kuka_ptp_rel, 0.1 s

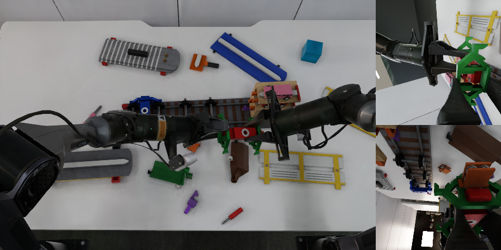R joints -1 100 -47 59 61 42, 272 -145 159, -1 77 -64, -99 -8 -9, 26. L joints -34 112 -51 68 -51 62, 270 -67 186, 9 -94 -34, 5 35 -94, 41. Camera 11 5 845, 38 0 -92, -2 -100 -1

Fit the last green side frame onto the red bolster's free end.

R: GRIP(0.0)
L: PTP_REL {A1 -0.37, A2 0.37, A3 -0.36, A4 -0.36, A5 0.21, A6 0.06}
L: GRIP(0.0)
